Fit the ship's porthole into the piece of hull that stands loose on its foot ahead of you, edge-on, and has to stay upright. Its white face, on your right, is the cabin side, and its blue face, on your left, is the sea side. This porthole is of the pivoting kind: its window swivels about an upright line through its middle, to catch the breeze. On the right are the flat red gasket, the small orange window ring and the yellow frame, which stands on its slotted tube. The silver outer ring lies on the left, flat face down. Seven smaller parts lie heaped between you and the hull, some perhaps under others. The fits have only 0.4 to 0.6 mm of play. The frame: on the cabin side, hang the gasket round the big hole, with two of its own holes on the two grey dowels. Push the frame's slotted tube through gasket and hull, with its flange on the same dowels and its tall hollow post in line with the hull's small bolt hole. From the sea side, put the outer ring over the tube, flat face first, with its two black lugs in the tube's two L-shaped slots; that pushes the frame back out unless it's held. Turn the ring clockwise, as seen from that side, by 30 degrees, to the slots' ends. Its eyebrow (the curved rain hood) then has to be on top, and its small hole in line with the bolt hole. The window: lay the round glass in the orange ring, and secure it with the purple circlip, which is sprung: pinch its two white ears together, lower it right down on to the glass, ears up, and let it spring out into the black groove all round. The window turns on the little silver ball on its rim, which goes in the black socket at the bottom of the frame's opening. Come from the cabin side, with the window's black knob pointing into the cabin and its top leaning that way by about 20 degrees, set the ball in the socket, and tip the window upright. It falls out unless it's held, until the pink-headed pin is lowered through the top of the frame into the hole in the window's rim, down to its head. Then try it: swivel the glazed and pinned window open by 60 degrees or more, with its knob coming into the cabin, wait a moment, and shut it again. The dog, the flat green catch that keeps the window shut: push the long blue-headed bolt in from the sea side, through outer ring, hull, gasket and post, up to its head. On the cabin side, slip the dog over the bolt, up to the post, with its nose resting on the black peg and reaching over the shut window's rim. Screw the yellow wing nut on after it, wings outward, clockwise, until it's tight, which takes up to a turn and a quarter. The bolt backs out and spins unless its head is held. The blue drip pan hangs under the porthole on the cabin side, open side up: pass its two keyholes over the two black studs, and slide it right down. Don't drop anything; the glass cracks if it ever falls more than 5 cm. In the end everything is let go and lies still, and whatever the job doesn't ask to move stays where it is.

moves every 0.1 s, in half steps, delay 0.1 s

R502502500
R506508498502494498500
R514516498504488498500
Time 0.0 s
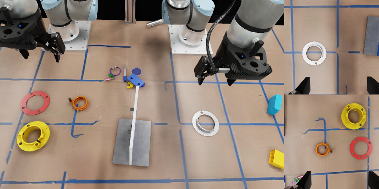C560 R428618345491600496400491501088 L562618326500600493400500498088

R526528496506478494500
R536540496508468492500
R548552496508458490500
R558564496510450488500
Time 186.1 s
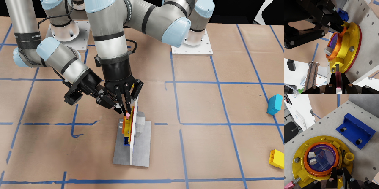C560 R491648316576542451506571570011 L496628304521581445593502537010

L500516502
L500516502
L500516504
L500516504
L500516504
L500516504
L500516504
L500516504
L500516504
L500516504
L500516504
L500514504
L500512504
L500506504
L500502504
L500496504502500500491
L500490504
L500486502
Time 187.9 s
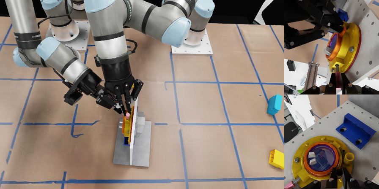C560 R491648316576542451506571570011 L496628304521581446593502537010

L498480502
L498480500
L498482500
L500486500
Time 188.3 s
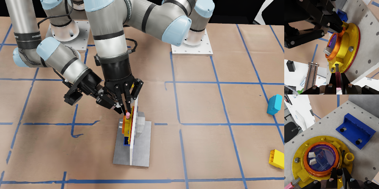C560 R491648316576542451506571570011 L496627305521582446593501537010

L500490500
L500492500
L500492500
L498492500
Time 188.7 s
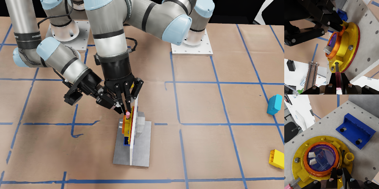C560 R491648316576542451506571570011 L496627305521582446593501537010

L498494500
hold
hold
hold
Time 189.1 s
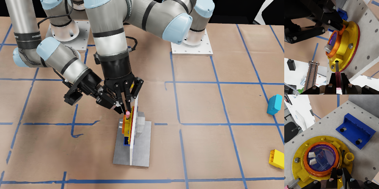C560 R491648316576542451506571570011 L496626305521581446593502538010

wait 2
L500500500
L502498500500500498491
hold
L502500498
L500502500
L498504500
L500506502
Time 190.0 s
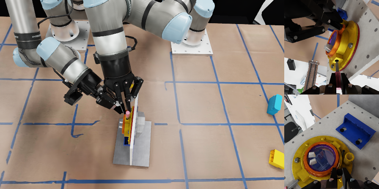C560 R491648316576542451506571570011 L496625305521581445593501537010

L502508502
L502510500
L502512498
L502512498
L500514498
L500514500
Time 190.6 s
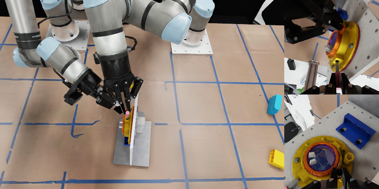C560 R491648316576542451506571570011 L496626305521581445593501537010

L500514500
L500514502
L500514502
L502514502
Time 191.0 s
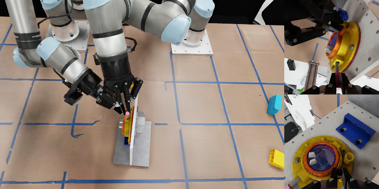C560 R491648316576542451506571570011 L496627305521581445593501537010

L502514502
L502514500
L502516500
L502514500
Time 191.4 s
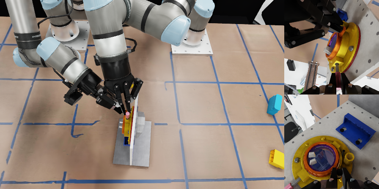C560 R491648316576542451506571570011 L496628305521581445593501537010

L502514500
L502514500
L502514500
L502514498
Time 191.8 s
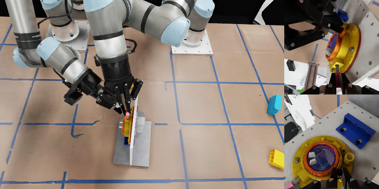C560 R491648316576542451506571570011 L496628305521581445593501537010

L500512498
L502512500
L502512500
L502512500
L502512500
L502510500
L502510500
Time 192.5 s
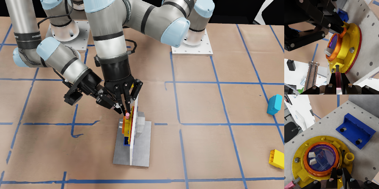C560 R491648316576542451506571570011 L496628305521581445593502537010

L502510500
L502512500
L502512500
L502512500
L502510500
L502510500
L502510500
L502508500
L502504500
L502498500
L502494500
L502490500
L500484498
L500482498
